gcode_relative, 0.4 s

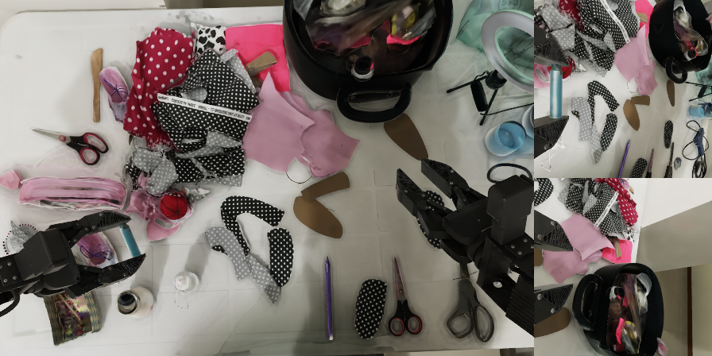R 353 -242 240, 75 31 -59, 28 -95 -14, 39. L 310 202 190, 23 -70 -68, -95 -30 -2, 59. Camera 224 0 1029, 18 -2 -98, -12 -99 0

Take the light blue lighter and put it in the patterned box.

T1 G91 G1 X1.5 Y-41.1 Z1.5 A-5.9 B-3.4 C-1.2 S40.3
T2 G91 G1 X-39.8 Y79.6 Z-12.4 A23.4 B7.0 C-0.1 S43.9
